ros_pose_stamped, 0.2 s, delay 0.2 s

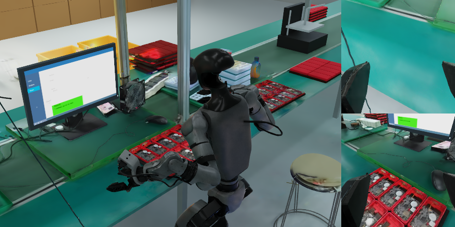R 216 -133 236, 70 69 -16, 70 -72 -3, 80. L 84 423 155, 79 42 -45, 47 -88 0, 80. Camera -796 1013 958, 64 -61 -47, -69 -72 0
right_pose: {position: {x: 0.2156, y: -0.1334, z: 0.2355}, orientation: {x: -0.709, y: -0.276, z: -0.596, w: 0.256}}
right_gripper: {position: 0.0798}
left_pose: {position: {x: 0.0838, y: 0.4231, z: 0.1546}, orientation: {x: -0.826, y: -0.206, z: -0.510, w: 0.127}}
left_gripper: {position: 0.0798}

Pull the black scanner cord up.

right_pose: {position: {x: 0.2213, y: -0.1105, z: 0.2426}, orientation: {x: -0.697, y: -0.294, z: -0.592, w: 0.278}}
left_pose: {position: {x: 0.0731, y: 0.4434, z: 0.1449}, orientation: {x: -0.808, y: -0.246, z: -0.509, w: 0.166}}
